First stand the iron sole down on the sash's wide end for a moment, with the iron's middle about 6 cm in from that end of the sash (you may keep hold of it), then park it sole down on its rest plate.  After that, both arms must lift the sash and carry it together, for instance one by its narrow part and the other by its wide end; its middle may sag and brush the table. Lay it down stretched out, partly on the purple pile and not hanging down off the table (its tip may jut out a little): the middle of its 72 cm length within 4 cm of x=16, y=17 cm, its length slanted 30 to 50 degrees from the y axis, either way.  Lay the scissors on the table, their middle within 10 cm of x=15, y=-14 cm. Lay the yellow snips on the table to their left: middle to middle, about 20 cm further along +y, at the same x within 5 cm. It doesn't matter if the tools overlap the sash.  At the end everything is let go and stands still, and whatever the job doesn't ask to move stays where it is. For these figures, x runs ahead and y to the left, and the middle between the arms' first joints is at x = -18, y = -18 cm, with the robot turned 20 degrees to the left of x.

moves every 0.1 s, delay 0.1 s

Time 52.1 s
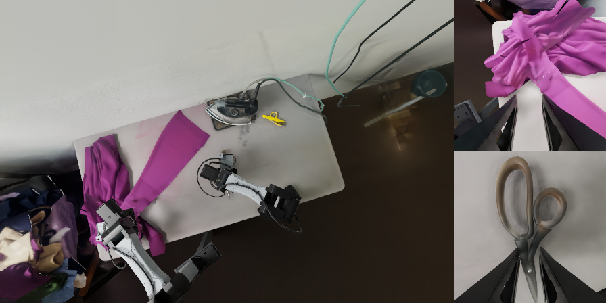C583 R499804262505598517600495501032 L400761214469594489472502596040

R488501499501499504500
R489501499501499504500
R491502499500499503500
R491503499500499503500
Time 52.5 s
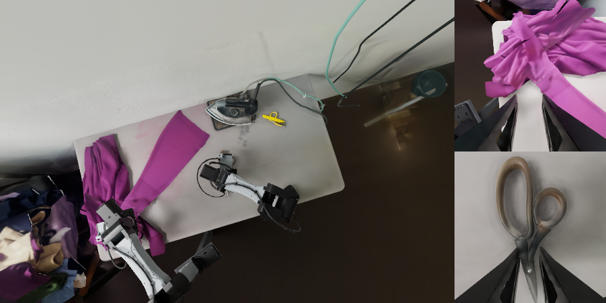C583 R498806262504598517600496501032 L400761214469594489472502596040

R491501499500499503500
R491498499500499503500
R492498499500499503500
R492497498
